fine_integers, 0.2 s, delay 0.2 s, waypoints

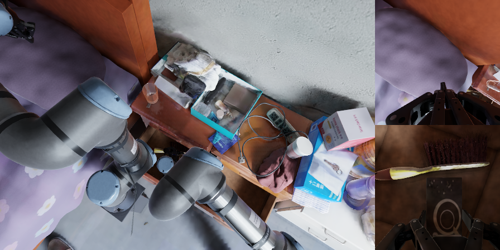R 252 231 -316, 13 5 -99, 38 -93 0, 80. L 272 806 362, 20 11 -97, 58 -81 3, 0. Camera 65 1 1072, 31 20 -93, 54 -84 0
25237,23088,-31614,-30525,-5969,-2149,8025,27176,80583,36190,-29326,-9512,-3436,40

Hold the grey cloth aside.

25825,23634,-21696,-29466,-5794,-3011,7837,27161,80594,36127,-29303,-9602,-3417,0
